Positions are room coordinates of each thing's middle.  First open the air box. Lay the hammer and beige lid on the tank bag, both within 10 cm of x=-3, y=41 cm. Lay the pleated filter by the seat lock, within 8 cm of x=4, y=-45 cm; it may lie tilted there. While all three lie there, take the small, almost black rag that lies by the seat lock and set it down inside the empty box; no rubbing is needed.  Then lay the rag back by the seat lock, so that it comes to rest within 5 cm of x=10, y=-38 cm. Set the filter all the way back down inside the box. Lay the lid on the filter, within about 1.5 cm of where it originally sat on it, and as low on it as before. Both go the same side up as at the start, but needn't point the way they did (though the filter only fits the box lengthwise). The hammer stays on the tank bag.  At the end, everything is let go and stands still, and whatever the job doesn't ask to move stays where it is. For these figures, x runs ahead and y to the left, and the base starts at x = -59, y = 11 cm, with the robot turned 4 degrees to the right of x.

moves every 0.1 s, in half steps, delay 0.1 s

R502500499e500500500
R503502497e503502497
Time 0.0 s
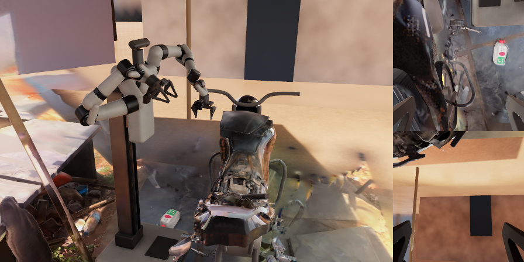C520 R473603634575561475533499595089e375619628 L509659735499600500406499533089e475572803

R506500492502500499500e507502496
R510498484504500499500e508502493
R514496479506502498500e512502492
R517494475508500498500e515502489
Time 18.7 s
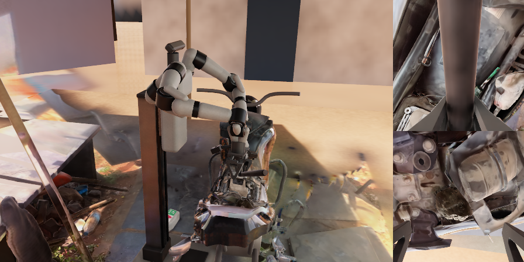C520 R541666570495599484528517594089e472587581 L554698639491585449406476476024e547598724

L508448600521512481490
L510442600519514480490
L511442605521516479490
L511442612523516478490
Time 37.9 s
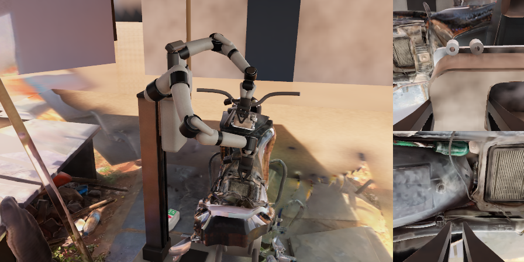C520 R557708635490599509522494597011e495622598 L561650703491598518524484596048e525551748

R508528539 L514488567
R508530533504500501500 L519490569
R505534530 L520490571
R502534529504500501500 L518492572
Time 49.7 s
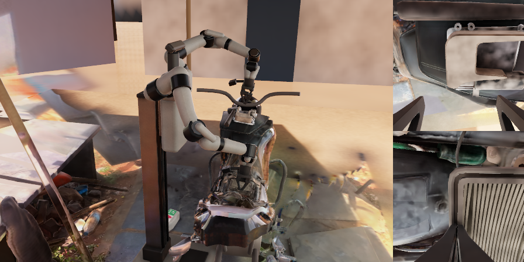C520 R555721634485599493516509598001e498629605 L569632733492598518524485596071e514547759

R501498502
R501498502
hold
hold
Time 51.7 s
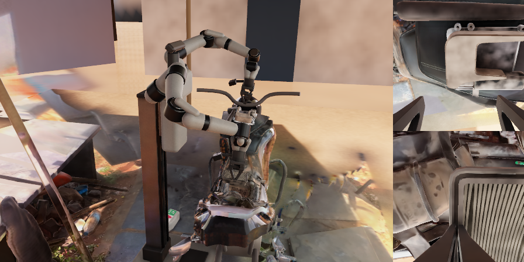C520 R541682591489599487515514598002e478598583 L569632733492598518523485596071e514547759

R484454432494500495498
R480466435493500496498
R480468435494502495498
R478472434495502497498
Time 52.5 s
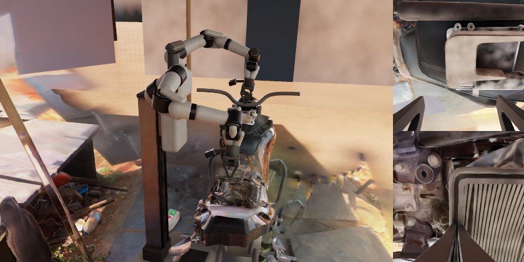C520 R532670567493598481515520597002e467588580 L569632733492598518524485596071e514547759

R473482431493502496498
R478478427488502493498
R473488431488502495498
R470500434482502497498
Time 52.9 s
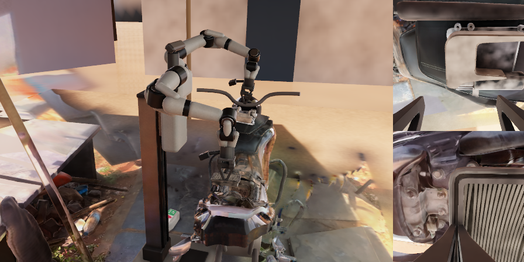C520 R527667554496597475516525595002e462584580 L569632733492598518524485596071e514547759

R471506431476502497498
R475510432470500499498
R475514430465500500498
R480532456475500499498
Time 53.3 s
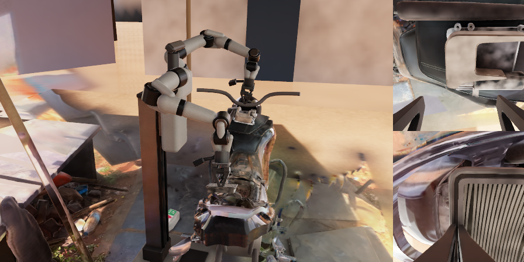C520 R522668541497590457517543589002e459583580 L569632733492598518524485596071e514547759

R488544474487500500498
R495538485494500500498
R502530491
R502516493498500499514
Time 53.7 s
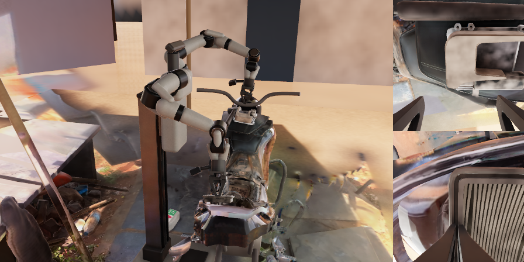C520 R521676540497588453517546587002e458585579 L569632733492598518524485596071e514547759

R501502489498500499511
R503484495496500499507
R502474501
R510452514499502498540
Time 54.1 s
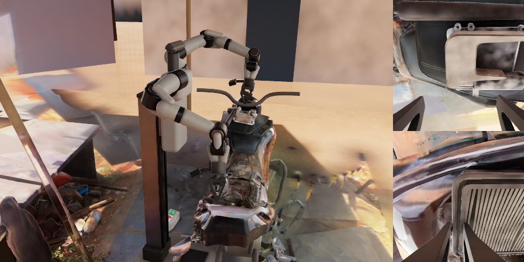C520 R521676541497588453517547586012e459585579 L569632733492598518524485596071e514547759

R514436527501502498540
R537452533508502498540
R552476532512502498521
R565496537516504497509
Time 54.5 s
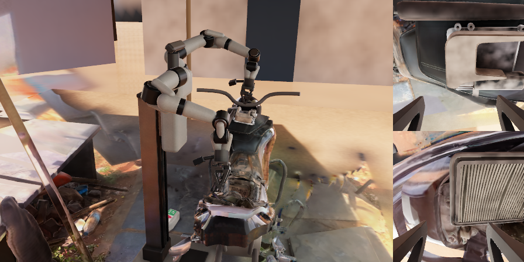C520 R525667547496590456518544588062e460582580 L569632733492598518524485596071e514547759

R567500542518502499500
R572498539518502497500
R569494535517504495500e557514510
R547496523511502497500e540498509
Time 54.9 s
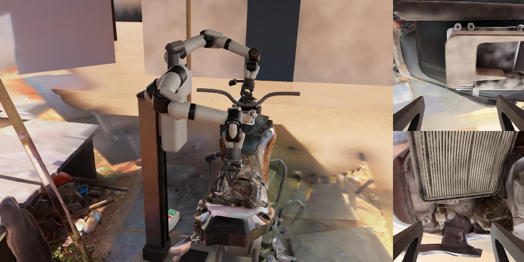C520 R538668555495595469520531593066e470590580 L569632733492598518524485596071e514547759

R539494519510502497500
R538494516508502498500
R532498517508502500500
R528500517508502500500
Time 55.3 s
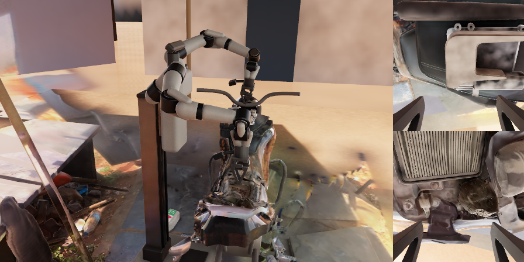C520 R544667560495597476521525595066e477590582 L569632733492598518524485596071e514547759

R521498508
R518496505503502497500e517486507
R516496506e515482508
R519494501501502498500
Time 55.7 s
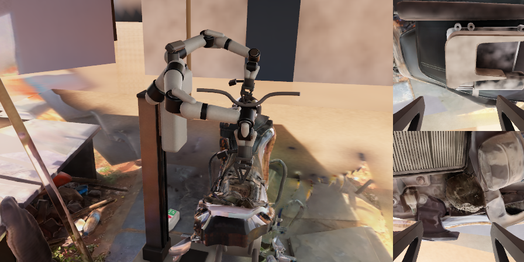C520 R547668563495598480521521596066e480590583 L569632733492598518524485596071e514547759

R521494500503502497500
R518498503
R513500502502502499500e517488509
R508502500e512488507
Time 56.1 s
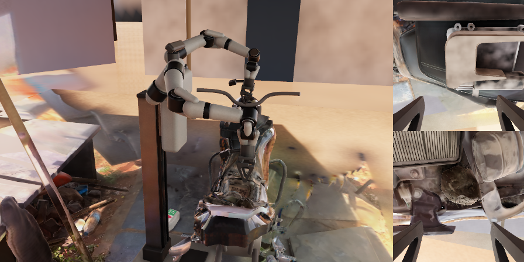C520 R549668564495598483522518596066e483590584 L569632733492598518524485596071e514547759

R511494495
R509494495
R506496492
R504496493
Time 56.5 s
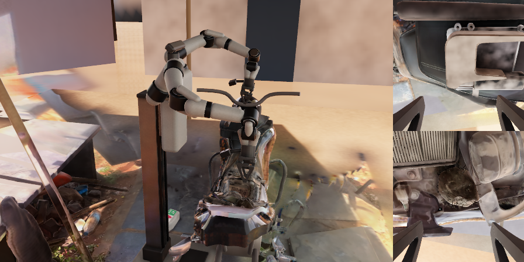C520 R550667564495598482522518596066e484589585 L569632733492598518524485596071e514547759

R504496493
R505498494
R503498495
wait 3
R501520498503500497500
R500540494507502496500
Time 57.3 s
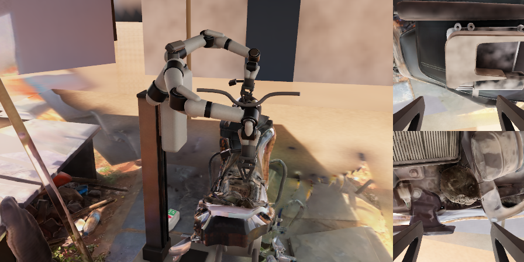C520 R551667563496598482523518596066e484589585 L569632733492598518524485596071e514547759

R491562492510504497500
R487576498512502498500
R493574498511502497500e503532503
R496570499511504495500e508526506
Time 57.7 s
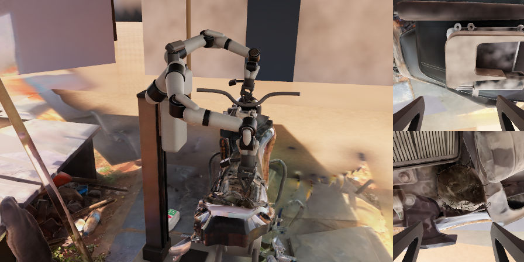C520 R551677560500599488526512596066e484596584 L569632733492598518524485596071e514547759

R497560497509502495500
R498552494507502496500
R498548499506502498500
R495546504
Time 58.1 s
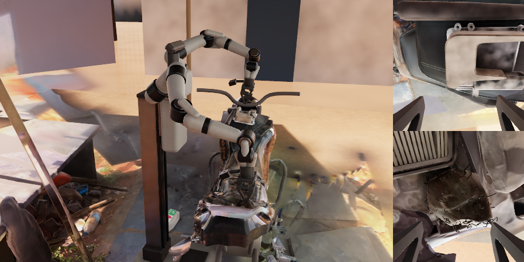C520 R551689559504600493528505596066e485602585 L569632733492598518524485596071e514547759

R497538505
R499534504
R499524504502500501461
R497512505502500501461
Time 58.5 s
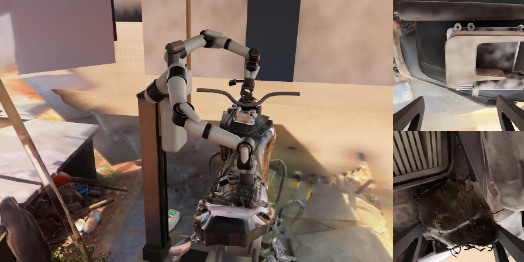C520 R551694559504600494528504596052e487605586 L569632733492598518524485596071e514547759

R497504503500500500476
R496504501500500500485
R494506500499500502485e502494501
R494506500501500502485
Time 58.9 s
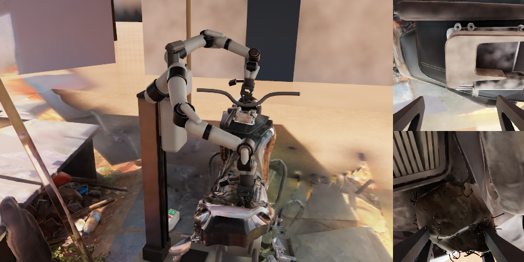C520 R552695559505600494528504596044e487606586 L569632733492598518524485596071e514547759

R494492502
R498476501
R498456499
R499438498
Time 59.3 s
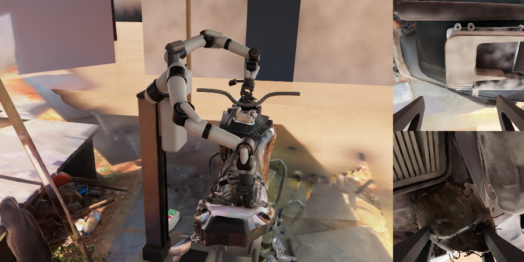C520 R551693559504600495528503596044e486604586 L569632733492598518524485596071e514547759

R501438496
R498448494
R495476497
R496494501
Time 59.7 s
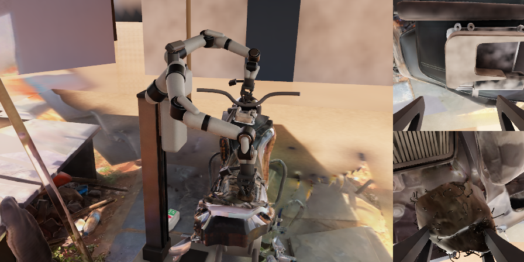C520 R552682558505600495529504596044e484598585 L569632733492598518524485596071e514547759

R496500501
R496502501
R497502503
R497502503
hold
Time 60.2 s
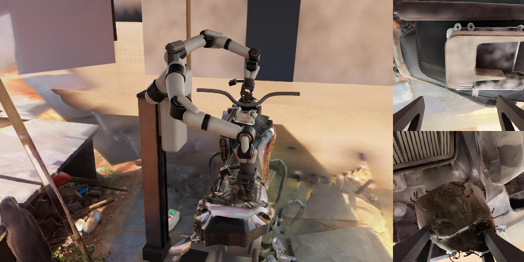C520 R551682559504600495528504596043e484597584 L569632733492598518524485596071e514547759

hold
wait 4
R498496515
R499492530
R501484546
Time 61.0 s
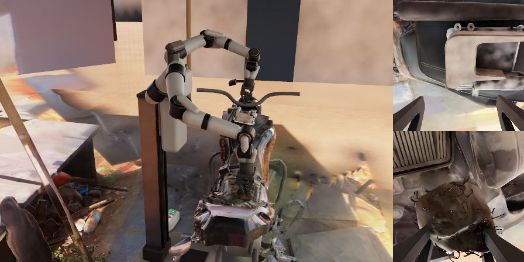C520 R550682562503600495528504596043e483596584 L569632733492598518524485596071e514547759

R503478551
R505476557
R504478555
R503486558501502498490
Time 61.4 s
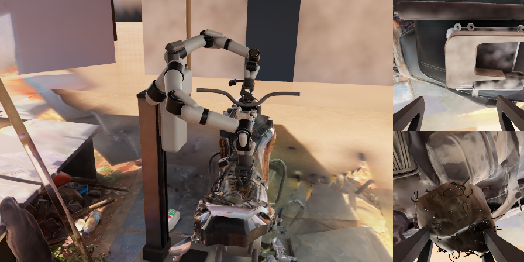C520 R550679573503600495528504596043e481592584 L569632733492598518524485596071e514547759

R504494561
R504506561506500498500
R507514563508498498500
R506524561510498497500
